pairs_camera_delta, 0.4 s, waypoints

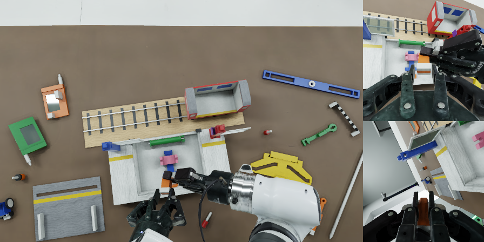R -32 146 654, -91 -9 41, 31 52 79, 16. L -41 183 627, 19 -45 87, 95 -13 -27, 35. Camera 873, 1 -15 -99

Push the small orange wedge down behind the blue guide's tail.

R: position x=+0 y=+0 z=+0 rotation rx=-0.3 ry=+0.0 rz=+0.0 grip=-16 | L: position x=-3 y=-2 z=-1 rotation rx=+0.8 ry=-0.5 rz=-0.5 grip=+1
